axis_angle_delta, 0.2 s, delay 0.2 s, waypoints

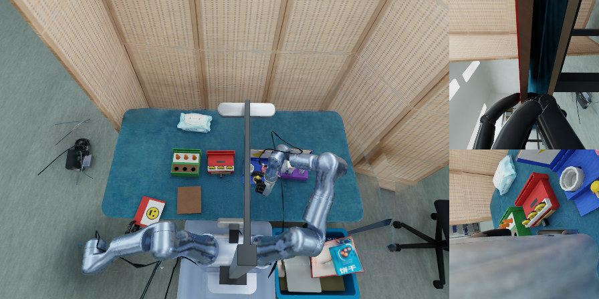R 338 -101 198, 66 57 -48, -27 -42 -87, 32, tips -8 96 116, -25 121 141, -25 80 84, -39 82 69, -57 80 62. L 154 492 10, 95 30 0, 0 -1 -100, 6, tips 22 96 106, 53 103 134, 46 80 85, 53 84 62, 67 80 48. Camera -134 30 1366, 47 1 -88, 3 -100 0

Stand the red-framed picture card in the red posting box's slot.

right position: -2.1 2.9 0.0; rotation: 0.23 -0.22 0.95 0.6; gripper: 3.1; thumb: 0.0 0.1 -0.1; index: 0.0 -0.1 0.0; ring: 0.0 0.0 0.0
left position: 2.1 -1.9 5.0; rotation: -0.32 0.40 0.86 0.3; gripper: 0.0; thumb: 0.0 0.0 0.1; index: 0.0 0.1 0.0
